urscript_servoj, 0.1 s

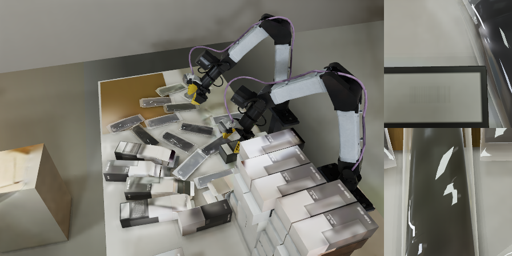R joints -28 100 50 -1 -16 -18, 389 -385 57, 66 -4 -75, -7 -100 -1, 73. L joints -50 111 74 -32 -27 -51, 330 -44 63, 54 6 -84, 11 -99 0, 82. Camera 698 656 859, -21 -71 -68, -96 28 0
servoj([-0.4836, 1.7460, 0.8796, -0.0239, -0.2751, -0.3125]) # right
rq_move(57) # right
servoj([-0.8661, 1.9405, 1.2862, -0.5652, -0.4664, -0.8965]) # left
rq_move(35) # left

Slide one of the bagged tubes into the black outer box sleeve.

servoj([-0.4839, 1.8253, 0.8134, 0.1300, -0.2792, -0.3278]) # right
rq_move(60) # right
servoj([-0.8513, 1.9852, 1.2109, -0.4469, -0.4558, -0.8828]) # left
rq_move(36) # left
